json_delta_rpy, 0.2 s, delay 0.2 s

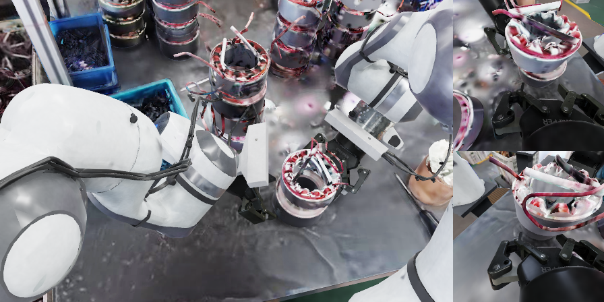R 352 -356 30, -33 63 -71, 89 45 -1, 88. L 351 -251 30, -24 -65 -72, -94 33 1, 88. Camera 6 2 884, 49 -19 -85, -29 -96 4

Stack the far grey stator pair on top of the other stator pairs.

{"right": {"position": {"x": -0.4, "y": 0.4, "z": 0.5}, "rotation": {"roll": 0.2, "pitch": -0.1, "yaw": 0.0}}, "left": {"position": {"x": 0.1, "y": 0.1, "z": 0.3}, "grip": 1.00}}
